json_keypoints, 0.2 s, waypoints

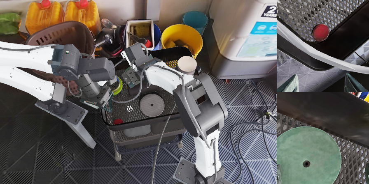R 281 92 53, 41 32 -85, 84 -49 22, 97. L 48 118 137, -10 -36 -93, 6 -93 35, 55. Camera -160 -132 885, 38 20 -90, 46 -89 0
{"right": {"points": [231.8, 53.7, 155.3, 232.0, 120.9, 39.8, 330.8, 63.2, 66.1]}, "left": {"points": [60.4, 160.6, 248.8, 50.3, 83.0, 150.5, 45.9, 153.1, 124.2]}}

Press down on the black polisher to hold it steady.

{"right": {"points": [219.7, 43.8, 154.6, 221.7, 109.4, 38.1, 320.7, 51.7, 67.2]}, "left": {"points": [60.5, 159.5, 247.1, 49.9, 82.0, 148.7, 45.6, 151.6, 122.6]}}
